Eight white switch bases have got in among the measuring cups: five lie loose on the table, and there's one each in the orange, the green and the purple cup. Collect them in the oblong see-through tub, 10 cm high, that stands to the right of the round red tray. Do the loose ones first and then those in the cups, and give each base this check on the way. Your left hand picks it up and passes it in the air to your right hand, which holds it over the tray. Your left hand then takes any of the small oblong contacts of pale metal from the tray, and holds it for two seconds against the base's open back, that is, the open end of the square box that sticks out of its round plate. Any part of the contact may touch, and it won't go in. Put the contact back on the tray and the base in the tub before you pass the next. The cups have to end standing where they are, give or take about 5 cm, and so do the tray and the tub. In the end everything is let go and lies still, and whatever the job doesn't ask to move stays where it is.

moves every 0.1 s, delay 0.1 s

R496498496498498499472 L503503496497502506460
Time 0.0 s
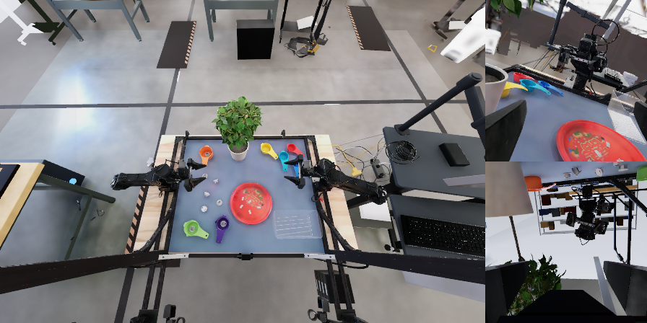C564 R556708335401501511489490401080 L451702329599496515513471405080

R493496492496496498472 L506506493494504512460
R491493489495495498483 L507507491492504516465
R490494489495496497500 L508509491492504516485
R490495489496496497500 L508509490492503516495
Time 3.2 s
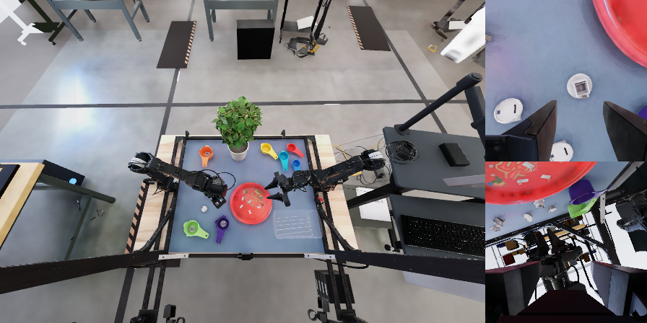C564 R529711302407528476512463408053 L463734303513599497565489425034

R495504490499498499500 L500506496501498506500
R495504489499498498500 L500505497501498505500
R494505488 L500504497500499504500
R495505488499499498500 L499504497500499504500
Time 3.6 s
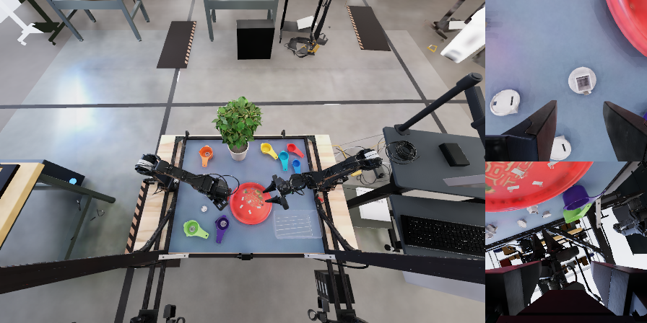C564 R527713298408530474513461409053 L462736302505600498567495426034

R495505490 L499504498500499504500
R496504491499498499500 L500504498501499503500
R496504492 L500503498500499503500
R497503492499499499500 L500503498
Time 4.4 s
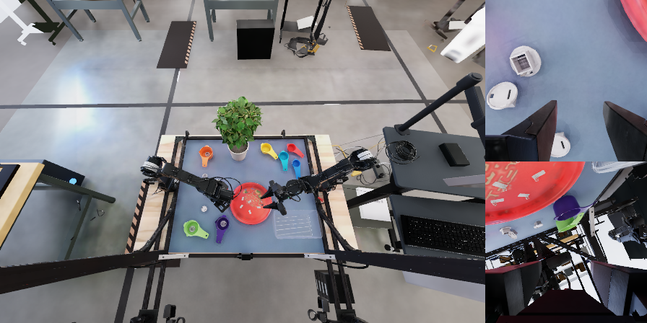C564 R524716292410532471514459410053 L462739300497600499569501427034

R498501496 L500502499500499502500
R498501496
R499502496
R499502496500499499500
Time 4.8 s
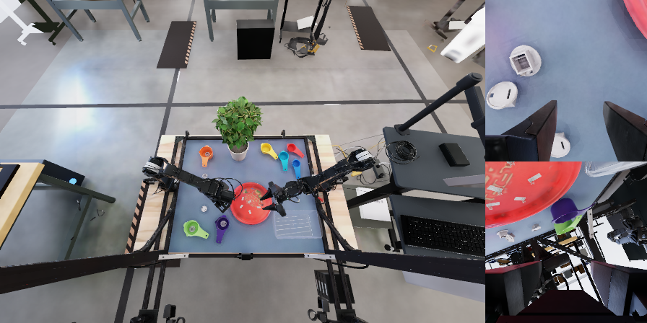C564 R524717290410533470515459410053 L462739300495600500569503428034

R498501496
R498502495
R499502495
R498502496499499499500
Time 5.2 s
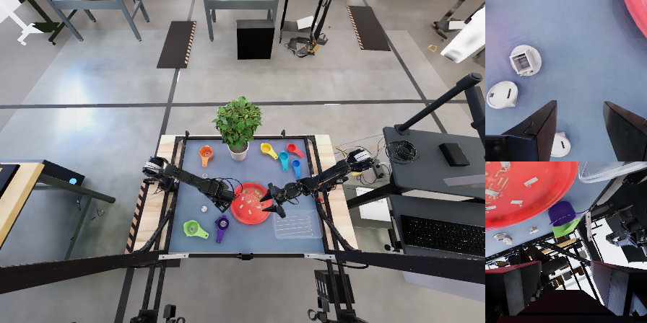C564 R524718288411534470515459410053 L462739300495600499569503428034

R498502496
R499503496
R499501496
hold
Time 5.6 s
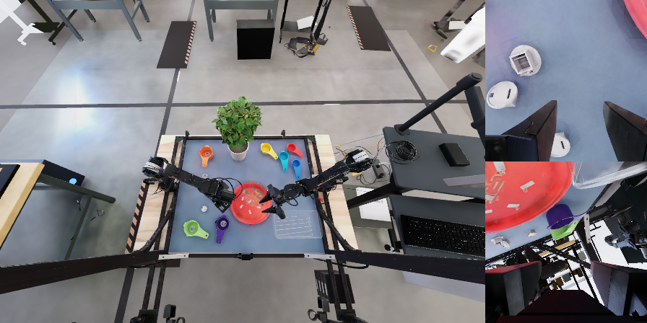C564 R523719287412534469516458411053 L462739300495600499569503428034

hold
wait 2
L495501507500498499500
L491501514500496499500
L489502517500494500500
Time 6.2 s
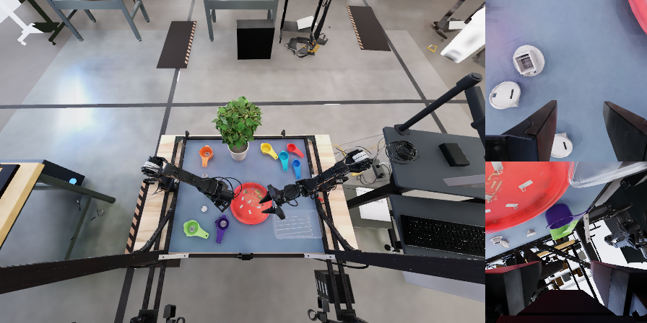C564 R523719287411534469516458411053 L460740303496600499571502430034

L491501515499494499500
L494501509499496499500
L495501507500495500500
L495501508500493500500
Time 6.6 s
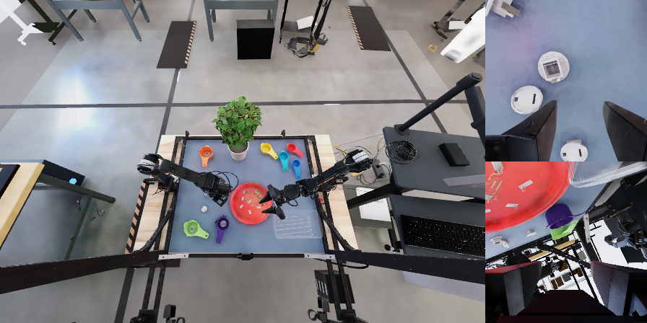C564 R523719287411534469516458411053 L458740307497600498576501434034

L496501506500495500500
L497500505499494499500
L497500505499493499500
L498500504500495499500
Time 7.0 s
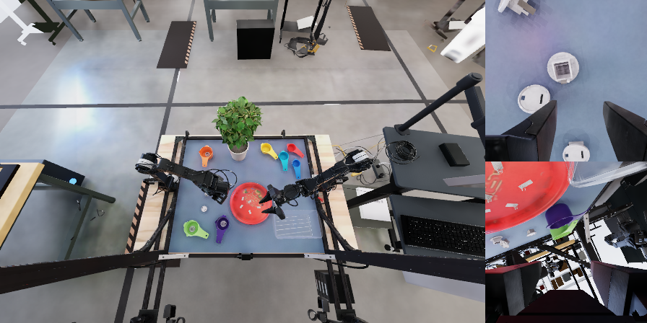C564 R523719287411534469516458411053 L457740310498600497582500442034

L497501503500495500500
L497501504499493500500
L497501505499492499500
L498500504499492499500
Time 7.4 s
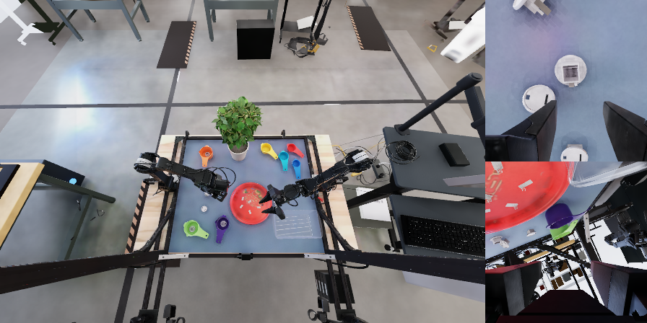C564 R523719287411534469516458411053 L456740311499600497586499449034

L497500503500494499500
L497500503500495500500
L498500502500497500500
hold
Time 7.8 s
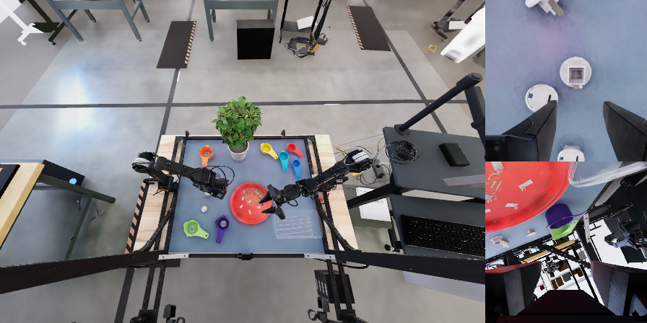C564 R523719287411534469516458411053 L455740312500600497590498456034

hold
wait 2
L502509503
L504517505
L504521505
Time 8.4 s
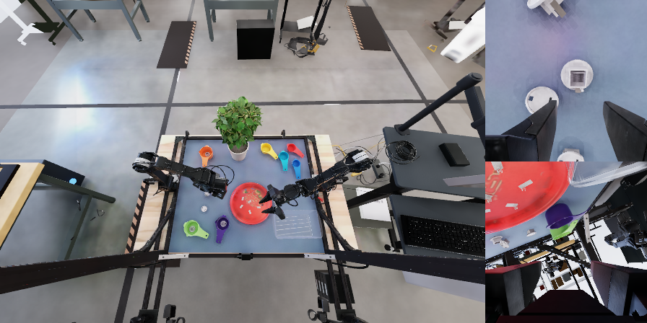C564 R523719287411534469516458411053 L456743313500600496590498456034

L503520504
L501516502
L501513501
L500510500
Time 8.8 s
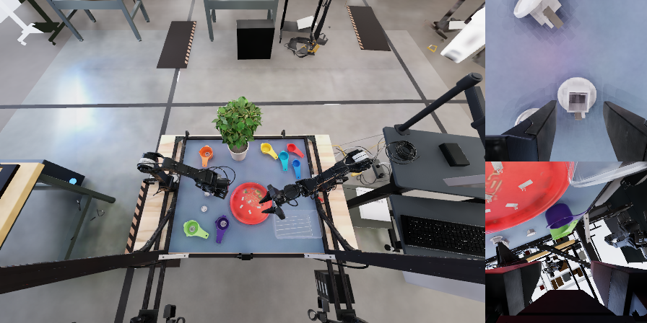C564 R523719287411534469516458411053 L456750314500600496590498456034

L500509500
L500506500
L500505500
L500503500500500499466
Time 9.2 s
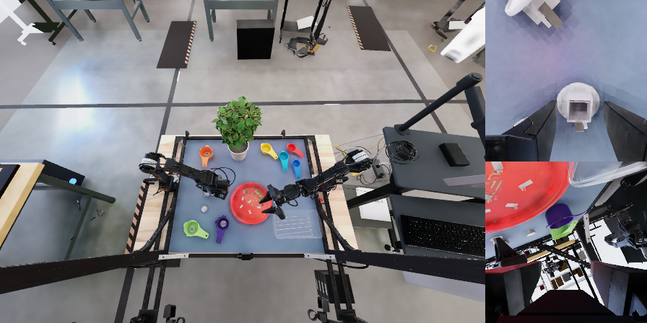C564 R523719287411534469516458411053 L456753314500600496590498456034

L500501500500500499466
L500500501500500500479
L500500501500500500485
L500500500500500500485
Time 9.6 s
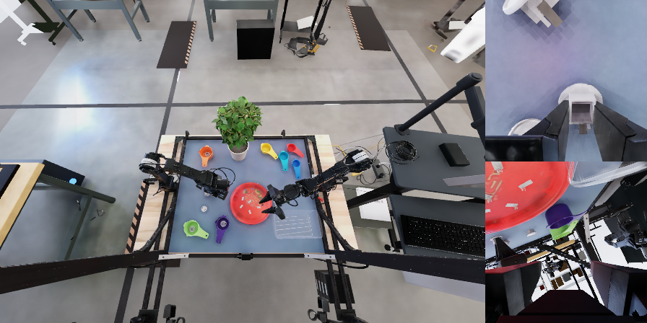C564 R523719287411534469516458411053 L456753314501600496590498456016

L500500500500500500485
L500492500
L500484500
L501473500
L500467500
L501478500
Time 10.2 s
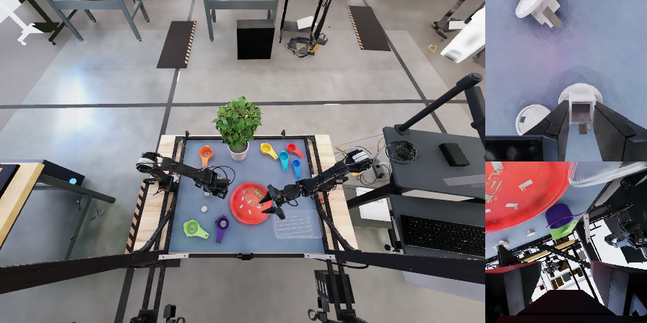C564 R523719287411534469516458411053 L456745314501600496590498456016

L500493500
hold
hold
hold
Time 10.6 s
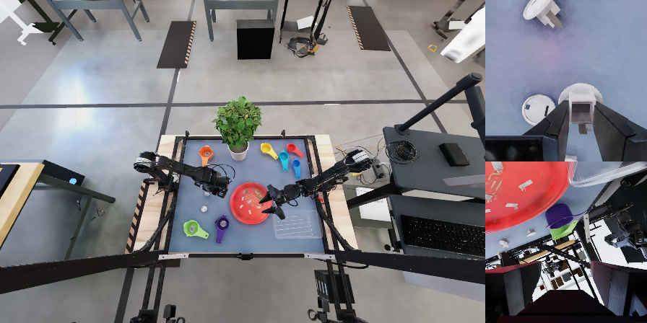C564 R523719287411534469516458411053 L456742314501600496590498456016

hold
L508494495499499499490
L516489491499497497490
L521485487499496495490
L522484486499496495490
L523483486498496495490
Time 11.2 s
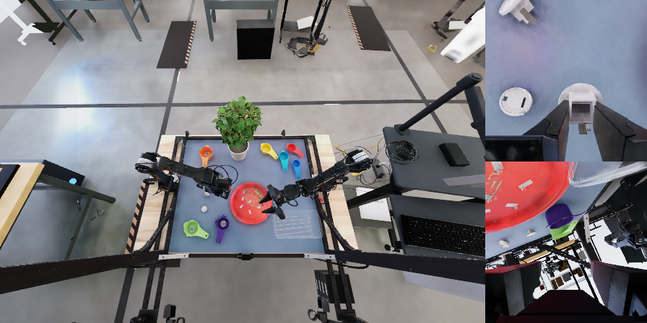C564 R523719287411534469516458411053 L464737309506600495591492460016

L523484486498495495490
L522484486497495494490
L522484486497495493490
L523484486497494493490
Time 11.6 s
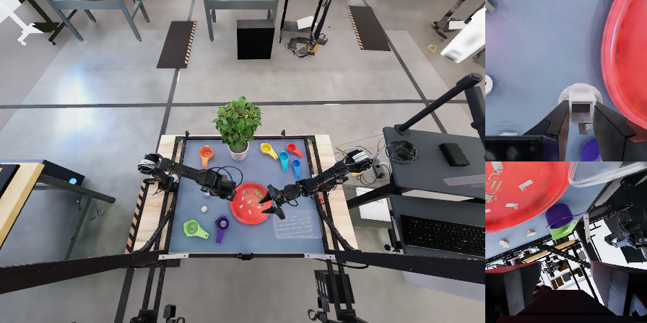C564 R523719287411534469516458411053 L473731304515599493593484466016

L523483486497494493490
L523483486497494493490
L523484486497494493490
L523484486496493493490
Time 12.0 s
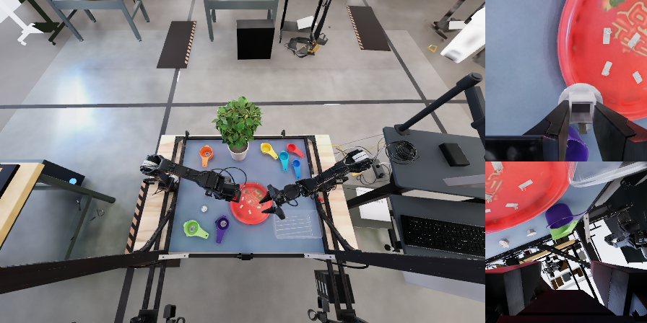C564 R523719287411534469516458411053 L482724299525596491593474475016

L522484486496493492490
L522483486496494492490
L523483486496494492490
L523483486495494492490
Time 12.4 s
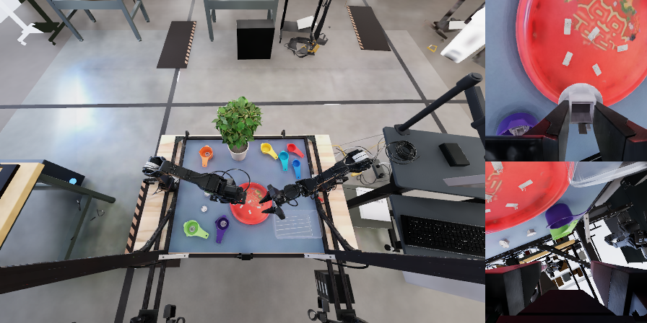C564 R523719287411534469516458411053 L491718293536593489592463485016

L523483486495494492490
L523483486495494493490
L523483487495494493490
L521485488494494493490
